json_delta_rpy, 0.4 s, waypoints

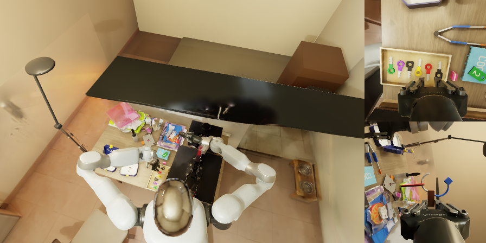R 573 -28 305, 44 88 -15, 20 6 98, 17. L 380 142 75, -3 -17 -99, 98 -20 0, 25. Camera -101 -20 1455, 56 -2 -83, -2 -100 1

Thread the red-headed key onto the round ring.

{"right": {"position": {"x": -0.8, "y": 0.4, "z": -0.4}, "rotation": {"roll": 0.3, "pitch": 0.4, "yaw": 0.3}, "grip": 0.01}, "left": {"position": {"x": -0.9, "y": -4.0, "z": -28.4}, "rotation": {"roll": 0.0, "pitch": 0.1, "yaw": 0.1}}}
